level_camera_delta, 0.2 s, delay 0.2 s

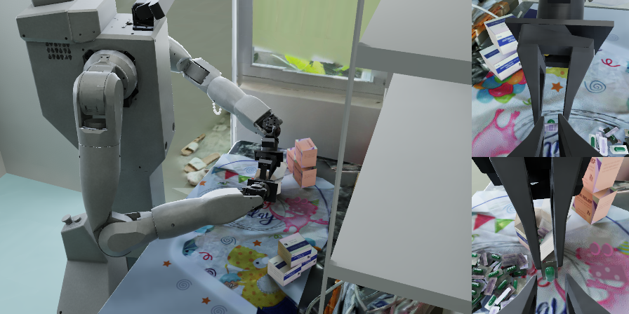R 105 1172 1532, 22 45 87, 97 1 -25, 24. L 108 1150 1555, -11 43 -90, -99 2 13, 12. Camera 1311, 0 56 83, 100 0 0

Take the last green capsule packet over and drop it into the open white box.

R494481468500500500502 L504498526503479503488
